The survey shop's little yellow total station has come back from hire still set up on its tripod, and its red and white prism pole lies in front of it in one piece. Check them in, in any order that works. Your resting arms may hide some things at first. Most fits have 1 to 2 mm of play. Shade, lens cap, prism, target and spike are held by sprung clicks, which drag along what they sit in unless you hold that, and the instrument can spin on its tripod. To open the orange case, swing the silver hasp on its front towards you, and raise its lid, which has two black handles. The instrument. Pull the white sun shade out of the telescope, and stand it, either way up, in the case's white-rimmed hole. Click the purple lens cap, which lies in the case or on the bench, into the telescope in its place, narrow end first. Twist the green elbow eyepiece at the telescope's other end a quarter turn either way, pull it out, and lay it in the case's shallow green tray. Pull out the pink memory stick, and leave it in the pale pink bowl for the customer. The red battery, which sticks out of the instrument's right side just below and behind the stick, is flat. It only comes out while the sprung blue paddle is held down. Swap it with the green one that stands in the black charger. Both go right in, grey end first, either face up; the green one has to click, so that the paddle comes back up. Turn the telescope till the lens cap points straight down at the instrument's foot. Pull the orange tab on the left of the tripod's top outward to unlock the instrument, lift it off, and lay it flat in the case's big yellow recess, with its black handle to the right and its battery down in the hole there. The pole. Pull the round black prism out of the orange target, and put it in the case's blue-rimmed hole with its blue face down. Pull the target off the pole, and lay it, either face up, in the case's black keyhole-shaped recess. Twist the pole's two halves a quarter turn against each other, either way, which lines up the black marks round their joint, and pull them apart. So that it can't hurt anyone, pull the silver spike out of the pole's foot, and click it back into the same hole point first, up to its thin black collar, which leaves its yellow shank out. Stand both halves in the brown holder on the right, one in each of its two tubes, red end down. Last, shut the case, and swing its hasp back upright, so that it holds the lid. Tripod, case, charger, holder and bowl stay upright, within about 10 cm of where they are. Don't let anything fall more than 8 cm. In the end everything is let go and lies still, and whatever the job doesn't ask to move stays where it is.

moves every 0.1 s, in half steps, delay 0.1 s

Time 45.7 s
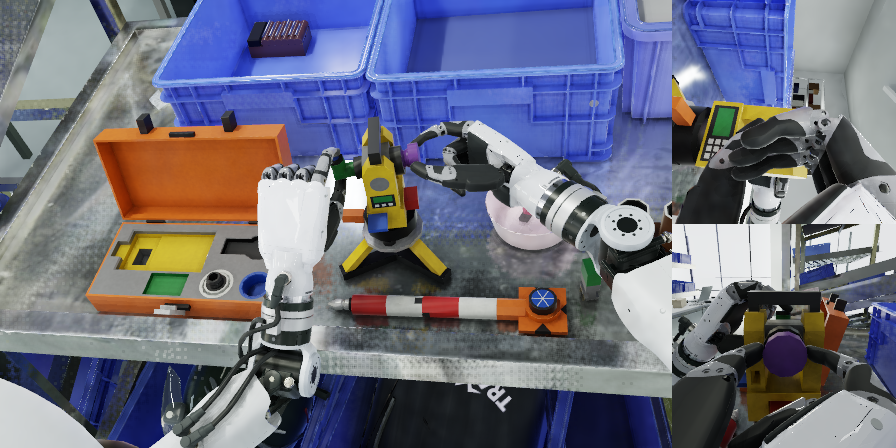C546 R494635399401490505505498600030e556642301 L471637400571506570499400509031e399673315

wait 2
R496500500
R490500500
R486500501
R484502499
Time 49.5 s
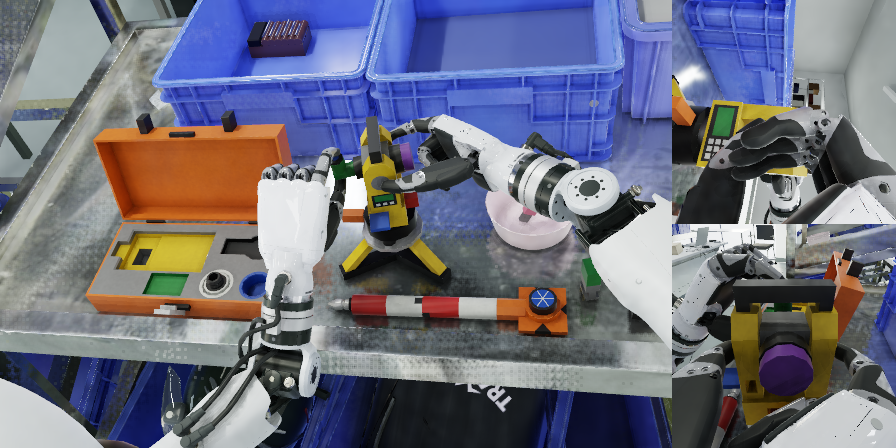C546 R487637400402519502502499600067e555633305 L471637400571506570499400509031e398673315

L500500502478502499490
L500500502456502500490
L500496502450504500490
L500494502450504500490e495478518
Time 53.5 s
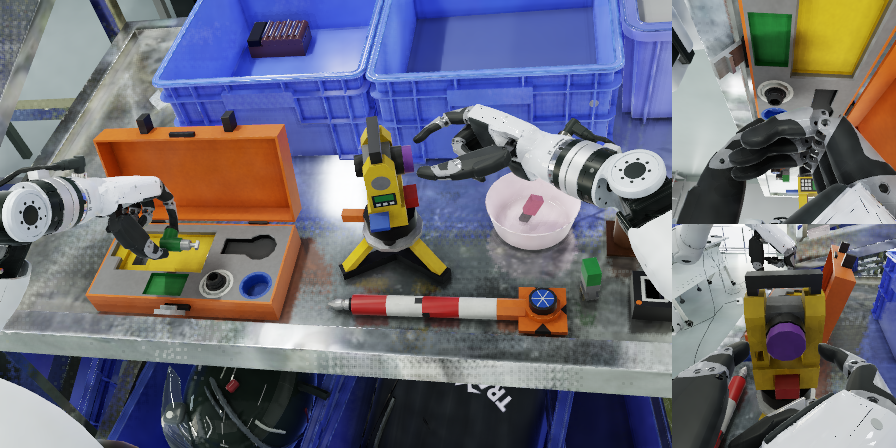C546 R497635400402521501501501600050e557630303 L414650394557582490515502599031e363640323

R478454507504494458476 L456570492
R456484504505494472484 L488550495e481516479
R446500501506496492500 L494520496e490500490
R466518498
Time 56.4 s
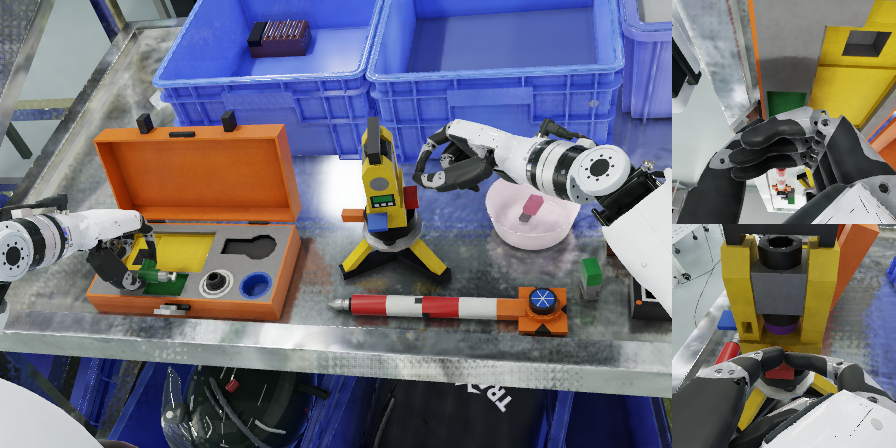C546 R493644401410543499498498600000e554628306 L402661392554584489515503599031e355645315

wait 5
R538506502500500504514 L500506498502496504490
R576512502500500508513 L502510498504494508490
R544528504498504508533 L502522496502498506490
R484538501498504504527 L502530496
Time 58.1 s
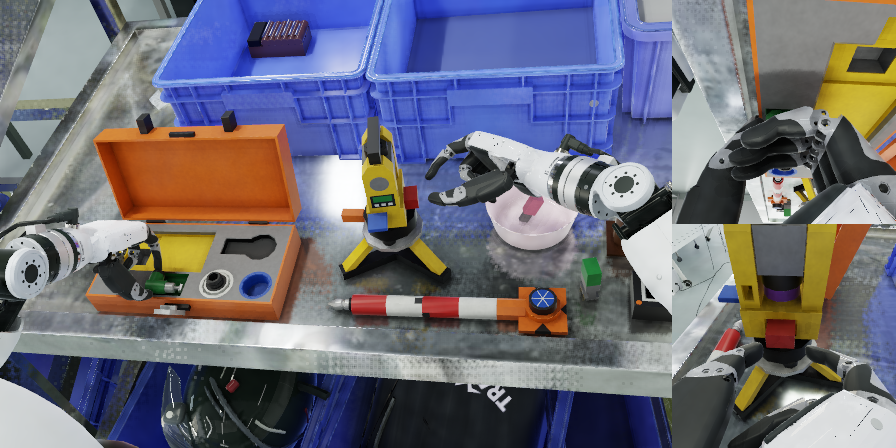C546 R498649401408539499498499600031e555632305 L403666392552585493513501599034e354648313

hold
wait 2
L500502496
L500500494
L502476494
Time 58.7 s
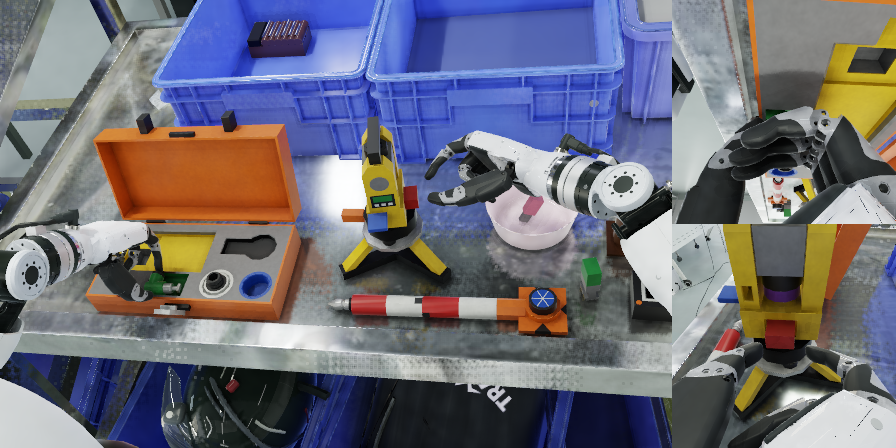C546 R498649401408539499498499600031e554632305 L403666392552585493513500599035e354648313

L504452496
L540442496512508495500
L576448494524514491500
L610460489531520488496
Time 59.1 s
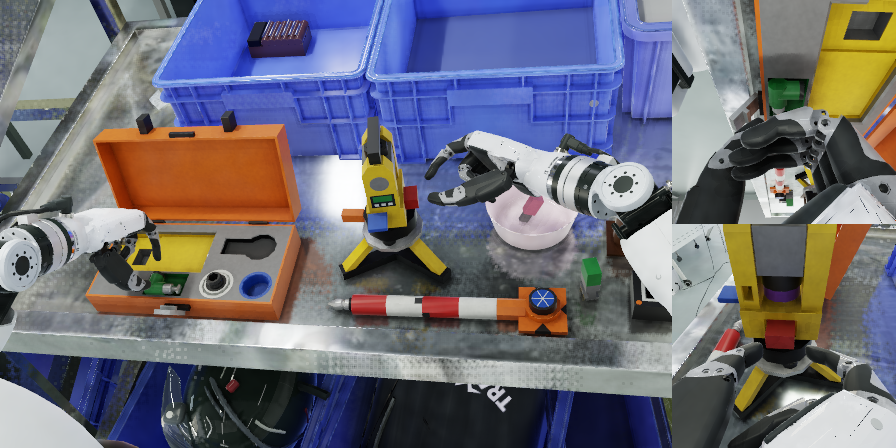C546 R498649401408539499498499600031e554632305 L407658391553585496516495599035e355646315

L621466484533524488500
L629468482533526486491
L629470482533524486492
L629470482535524486488
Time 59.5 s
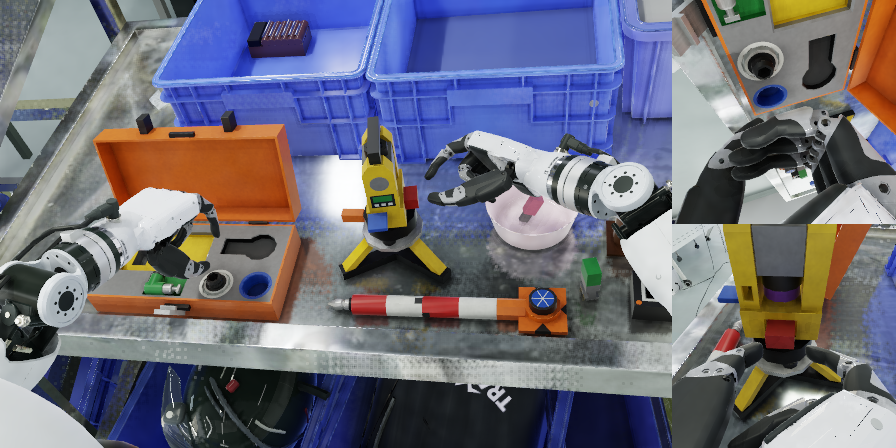C546 R498649401408539499498499600031e554632305 L427651389559580506528473592034e361651316

L631470482535524486491
L629470480533524488489
L631470480533526488493
L631474484533526486490
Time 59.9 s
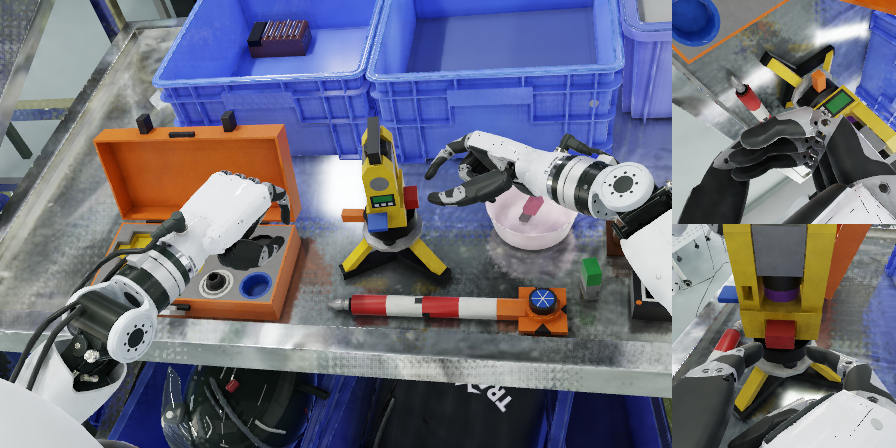C546 R498649401408539499498499600031e554632305 L452645386568572516537448576014e371659319

L630482490531524486494
L600510507520514493500
L569536523508506498500
L533530516
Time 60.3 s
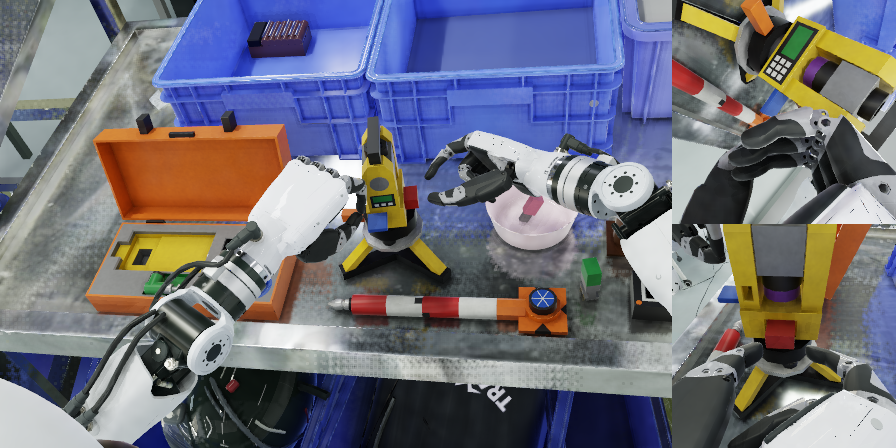C546 R498649401408539499498499600031e554632305 L476642385576562520543430557000e384664320

L512510501
L504498498
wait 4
R486506497500506500500 L498500498500506500500
R470514493500512500500 L496500498500512500500
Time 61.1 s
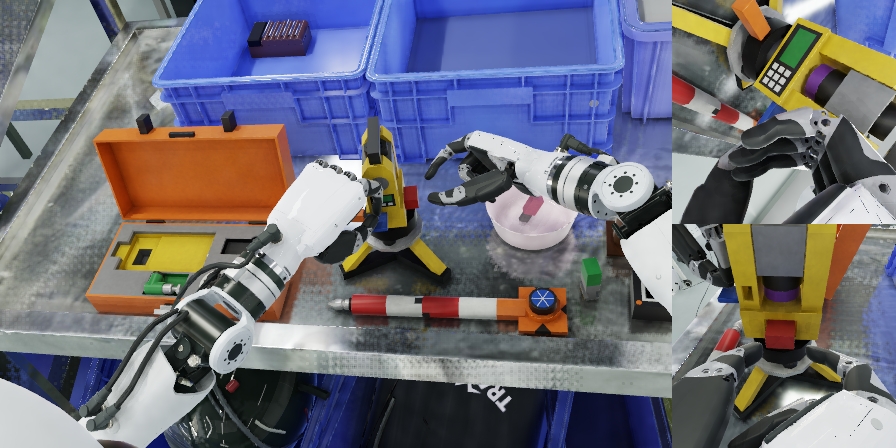C546 R498649401408539499498499600031e554632305 L480646387576562520543429556000e388665320

R469518489500506500500 L490508504500506500500
R478516495 L492514504
R490510500 L496520500
R494506498 L496524502
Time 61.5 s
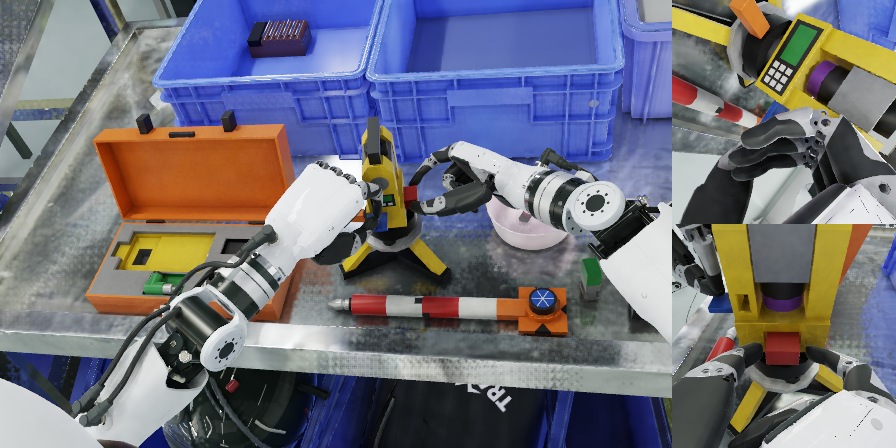C546 R492651400408539503502498600031e556633304 L480646387577561516546429553000e386665320

R500504500500502500466 L496518502
R502502500500502500466 L496512502
R502502500500500500484 L496508502
R504502500500500500484 L496508502
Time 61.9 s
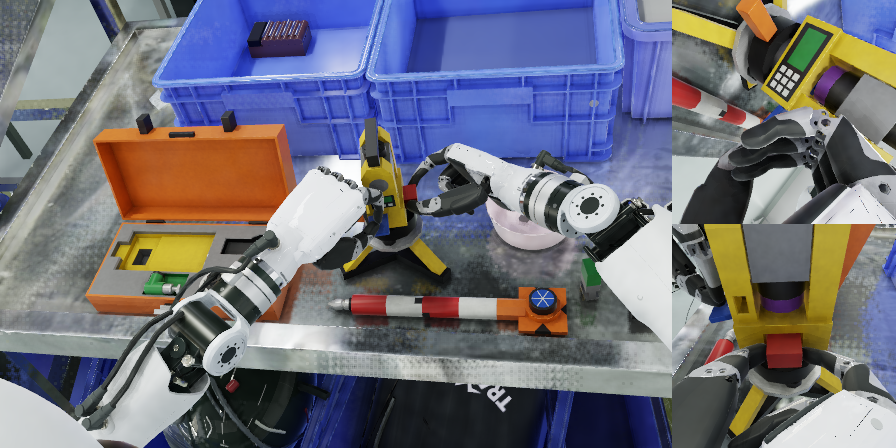C546 R491652400408539503502498600023e556634304 L480648387577561516546429553000e385666319

R502502500500502500484 L496506502
R512502499 L496506502
R522502499 L498506502
R518502501 L498506500
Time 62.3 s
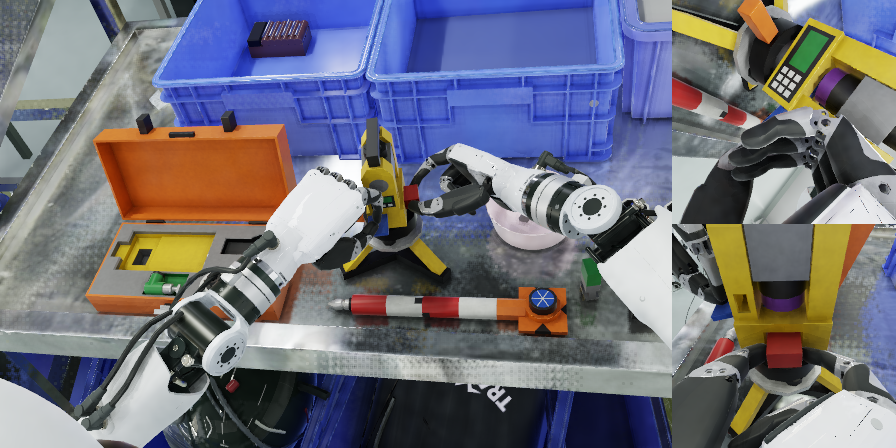C546 R493652400408539503503498600023e556634303 L480648387577561516546429553000e385666319

R508502502 L500504500
L500504500
L500504500
L500504500
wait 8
R522500499
R540500500
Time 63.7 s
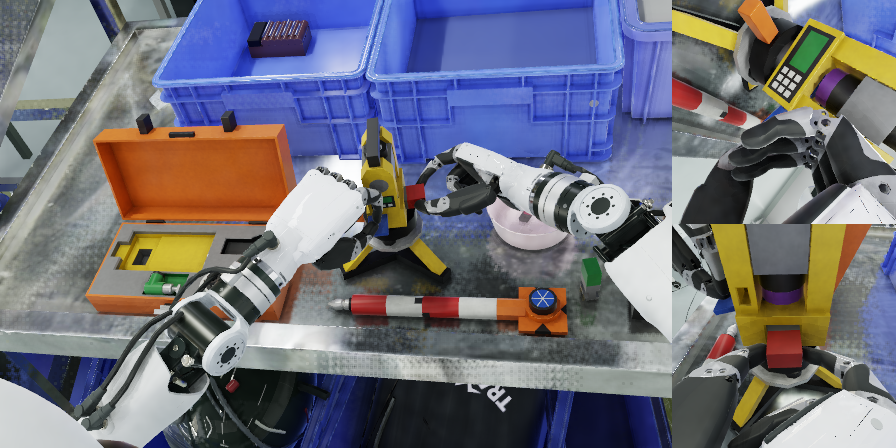C546 R494652400408539504503498600023e556634303 L480648387577561516546429553000e385666319

R550500500
R548498500
R528498499 L496480502496498500500
R504494498 L492456504494498498500
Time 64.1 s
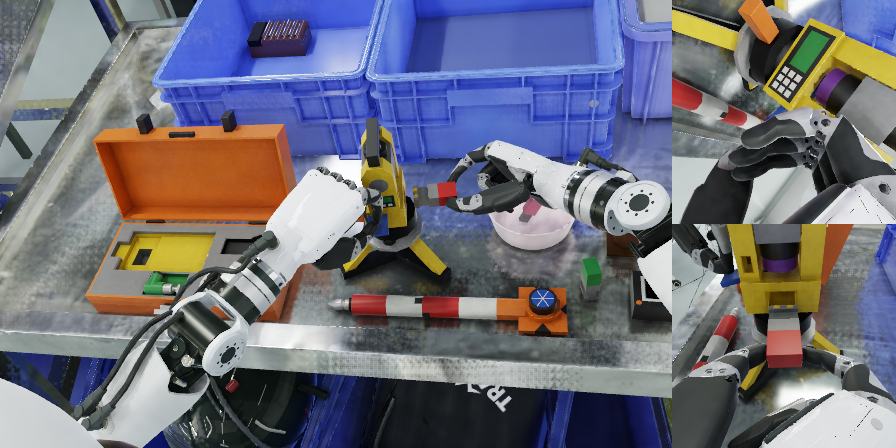C546 R503653400408539504504499600023e558633301 L480648387577561516546429553000e385666319

R525490481497498480490 L459458522478488497514
R556490465494502458490 L428470538462478496508
R584470462497506448490 L426480544452472494512
R590466458499504444490 L436486545450470494510
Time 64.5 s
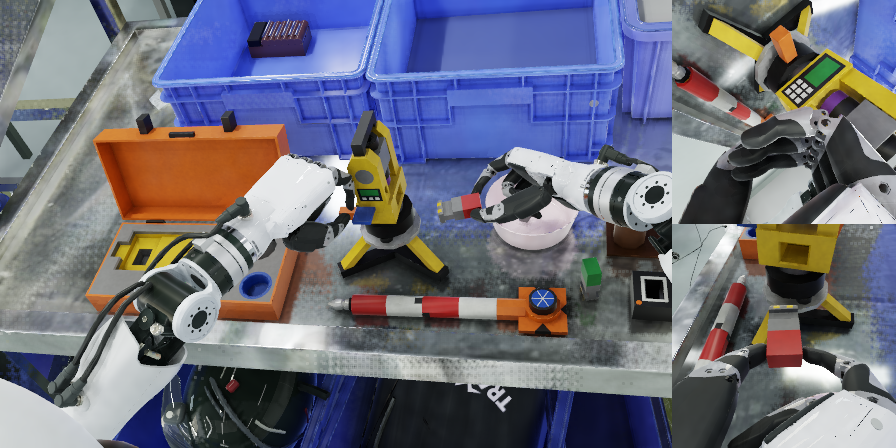C546 R512656396418557503506503600023e562628298 L470647392575565509538445574005e385660322

R590464458499504442490 L470488538452472494517
R586464458497504442490 L492492536452474494513
R576464460497504442490 L521512523470484495511
R566466463497504442490e509458478 L537532516488492497507
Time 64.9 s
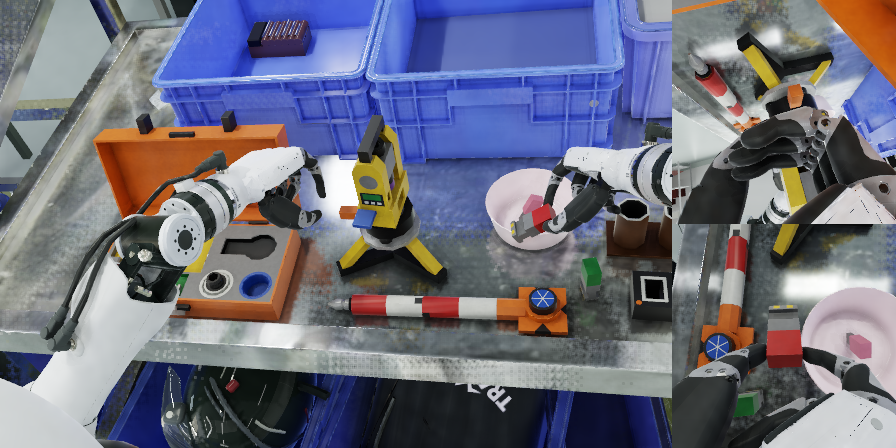C546 R532655387450587501512505599023e568616290 L463649400576565500520476595019e390652328

R554468463497502442490e505464484 L530526507496500498505
R548480462495502444490 L514502501
R542480462495502444490 L506484502
R538474466495502442490 L506482502
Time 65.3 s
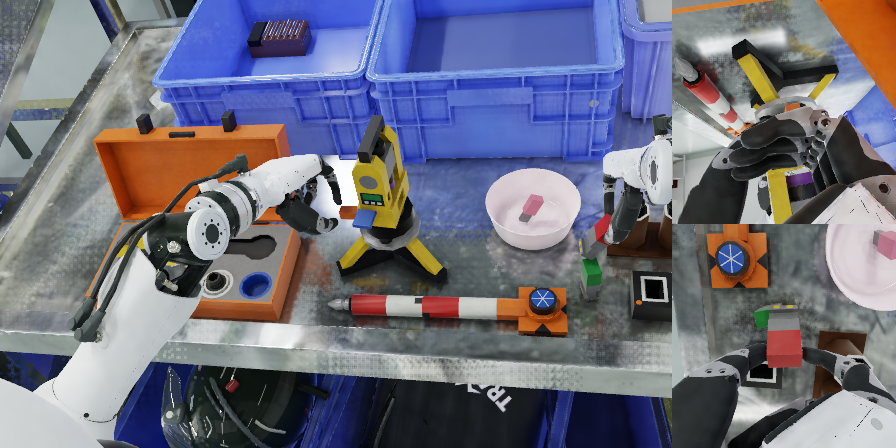C546 R544653379486599498517504598023e569609287 L466655401576566498518482597022e394652328

R535480468495502442490 L506482502
R529484469495502442490 L506482502
R513512479496500460490 L504488500
R498532492499496476490 L502492500
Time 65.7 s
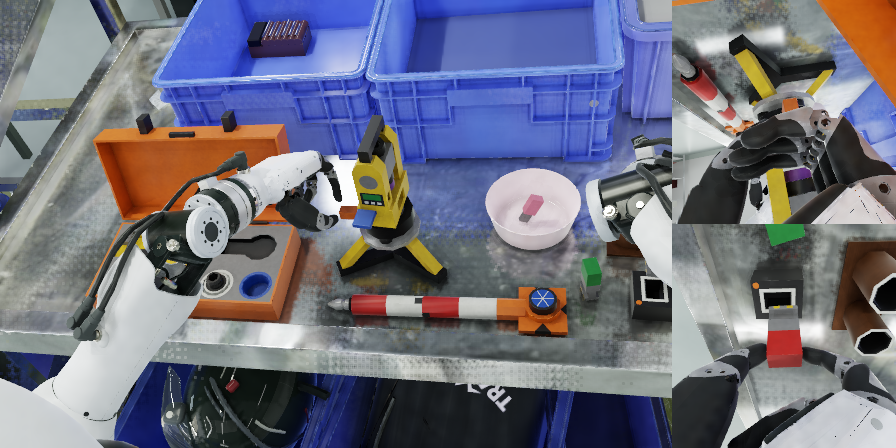C546 R556653371531595491524501597023e567602287 L467654401576565499518481596022e394651328

R494528496500496490490 L502496500
R490512496e502512504
R492498500
R496506496
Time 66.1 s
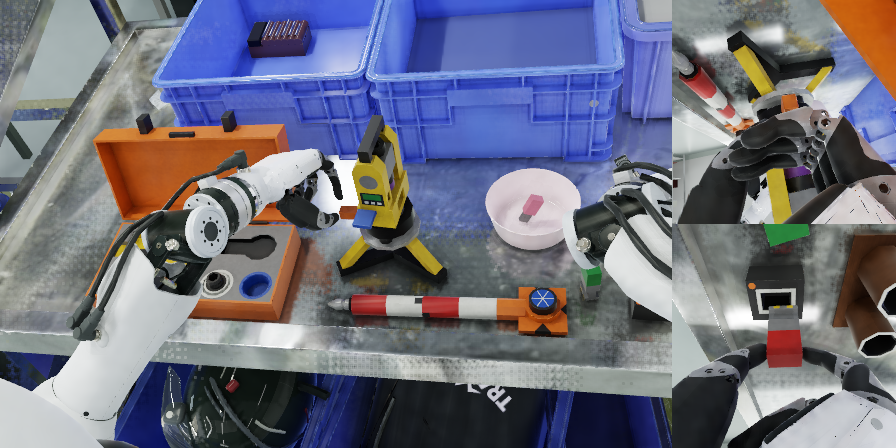C546 R556656371538592493523498597023e567603289 L467653401576565499518480596022e394651329

R494502498
R492498498
R494498500
R496498500
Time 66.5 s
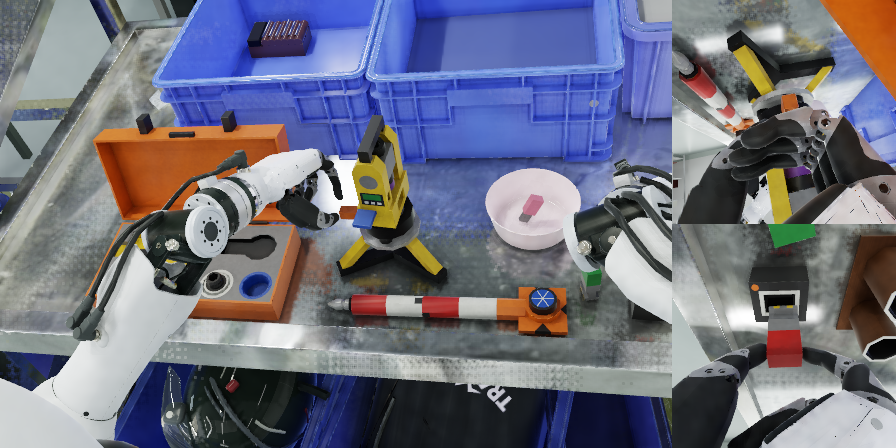C546 R556657370538592492523499597023e567604289 L467653401576565499518480596022e394651329

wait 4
R498504498498502500490 L498504506500504500500
R498510496 L499506514500508500500
R500514498 L503520512
R502518498 L510526508
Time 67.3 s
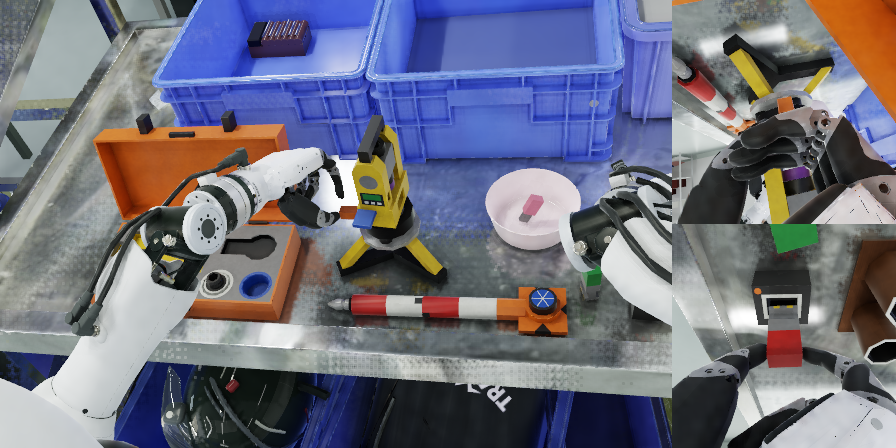C546 R556658370537592491524500597023e566604289 L467654403576565497522479595022e395652328

R502520500 L514530501
R502520500 L510528502
R502514500 L504518500
R500506500 L500510500
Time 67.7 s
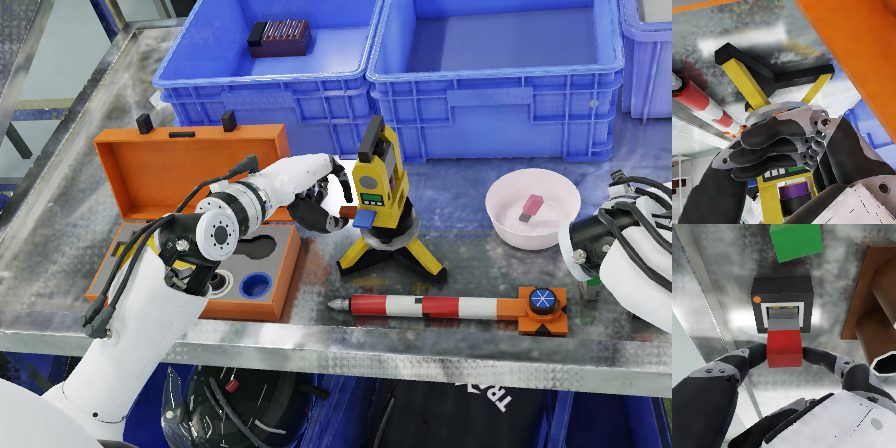C546 R556661370537592491524500597023e567605289 L469658403577564496522479595022e396653328

L498506500500500502475
L500504500500500502475
L498504500500500500493
L498504500500500500493
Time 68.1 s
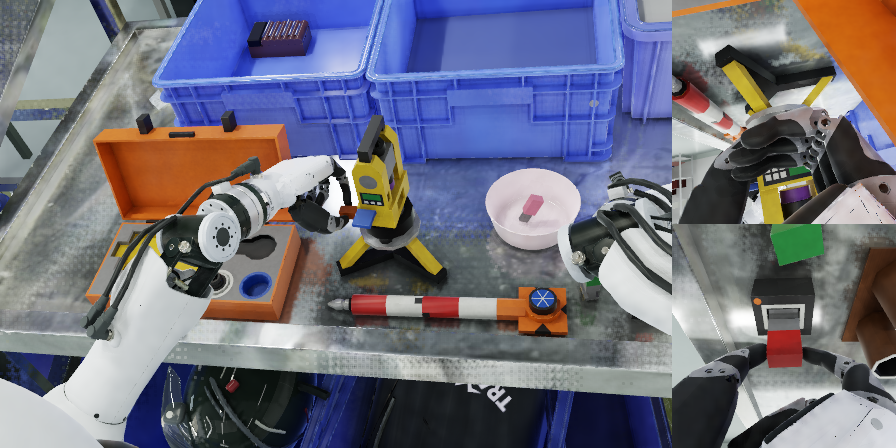C546 R556661370537592491524500597023e567605290 L469658403576564496522479595013e396653328

L498504500500500500493
L492504502
L486504503
L482502505
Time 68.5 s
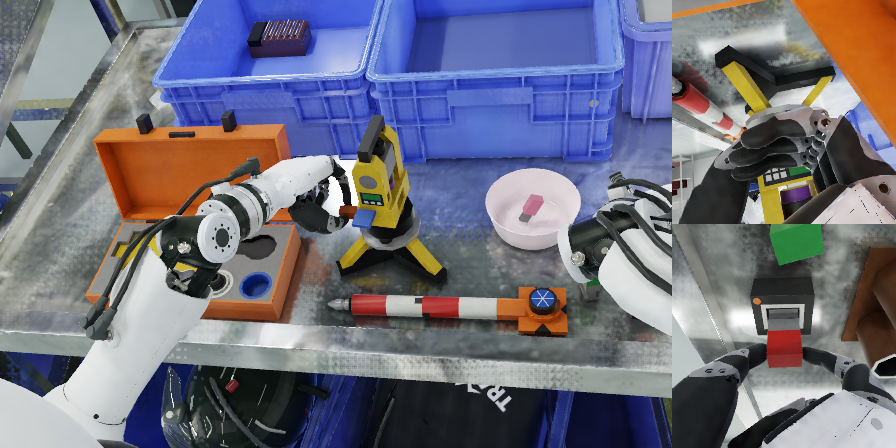C546 R556661370537592491524500597023e567605290 L469658403576564497522479595013e396654328

Re502514502 L480502505
Re502514502 L486502503
R504510494 L492502500
R504502496 L494502500
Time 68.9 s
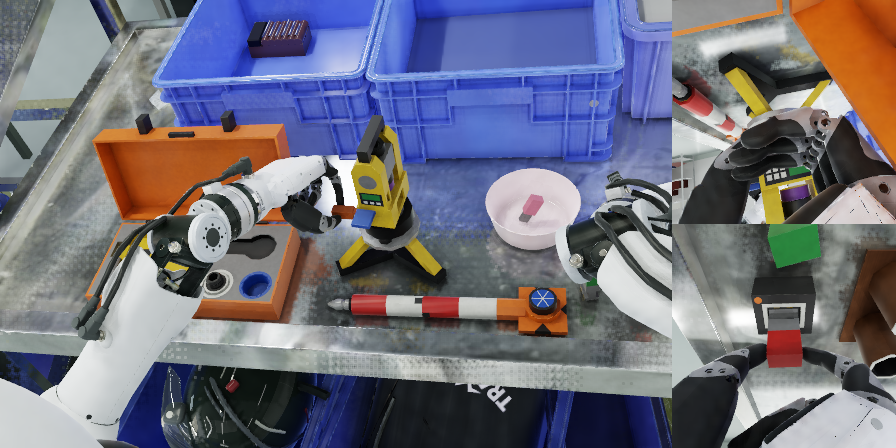C546 R555662370538592491523500597023e567607290 L467658404576564496522479595013e394654327

R502494502 L496502502
R500494502 L496502502498498500521
L496502502498498500521
L496502502500498500513
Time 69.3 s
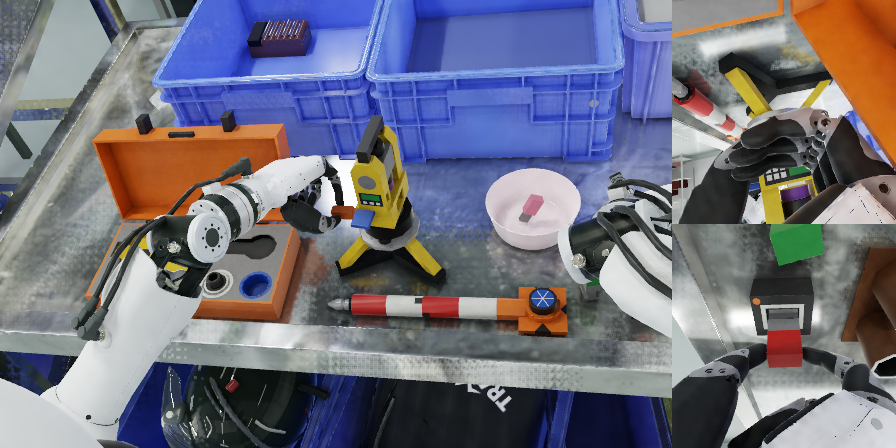C546 R556661370537592491524500597023e567607290 L467658404576564496522479595013e394654327

L498500502500500500505
hold
hold
hold
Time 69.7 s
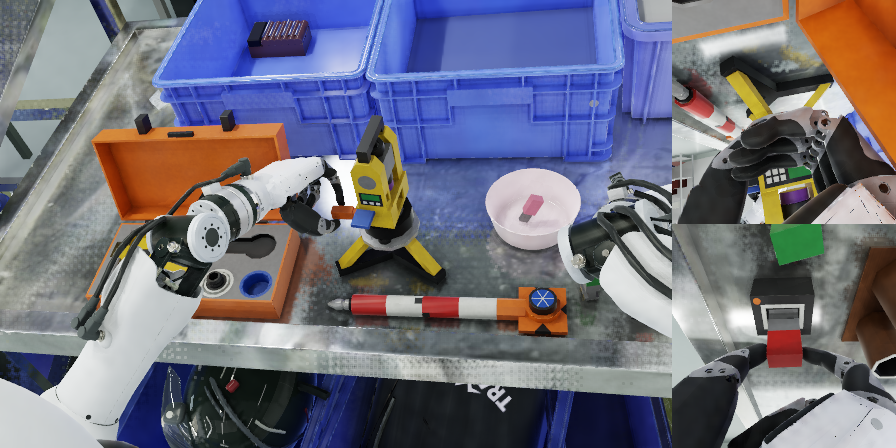C546 R556661370537592491524500597023e567607290 L466659404576565496522480595022e394654327

L490476498
L480452495500500498500
L488420499491504478514
L506406500480510459514
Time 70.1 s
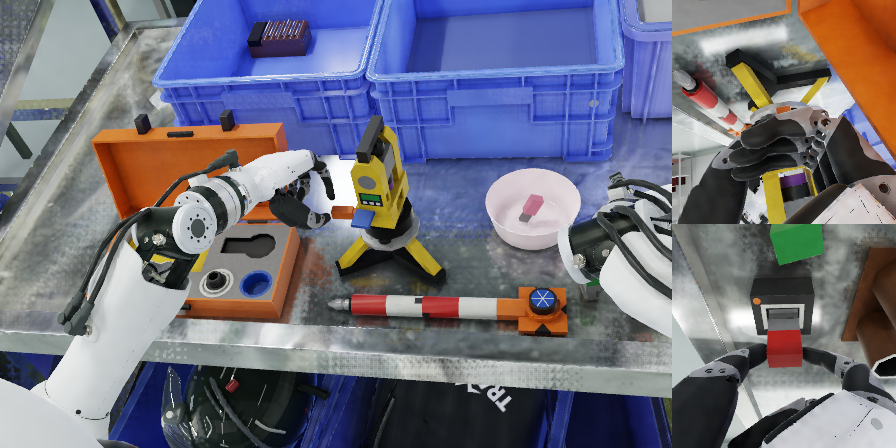C546 R556661370537592491524500597023e567607290 L464653404578562495521482596024e393651328

L512410503476510449530
L520420499473512445525
L522454499471512443535
L522480501471512443525
